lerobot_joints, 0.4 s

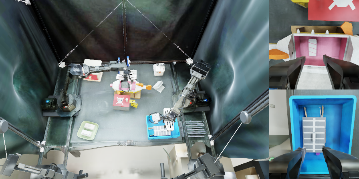R joints 53 -9 27 -9 66 56, -240 -253 144, 0 17 -99, 100 2 0, 30. L joints 14 25 -15 -2 75 109, 121 -15 131, -1 -11 -99, 9 99 -11, 37. Camera -690 -14 1340, 53 -3 -85, -4 -100 1
{"right_j1.pos": 52.6, "right_j2.pos": -9.1, "right_j3.pos": 26.6, "right_j4.pos": -9.1, "right_j5.pos": 65.6, "right_j6.pos": 55.8, "right_grip.pos": 49, "left_j1.pos": 14.1, "left_j2.pos": 24.9, "left_j3.pos": -15.5, "left_j4.pos": -2.0, "left_j5.pos": 74.6, "left_j6.pos": 109.2, "left_grip.pos": 61}

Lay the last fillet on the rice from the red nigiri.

{"right_j1.pos": 52.6, "right_j2.pos": -9.1, "right_j3.pos": 26.6, "right_j4.pos": -9.1, "right_j5.pos": 65.6, "right_j6.pos": 55.8, "right_grip.pos": 49, "left_j1.pos": 13.9, "left_j2.pos": 26.7, "left_j3.pos": -16.0, "left_j4.pos": -2.4, "left_j5.pos": 72.9, "left_j6.pos": 109.2, "left_grip.pos": 62}
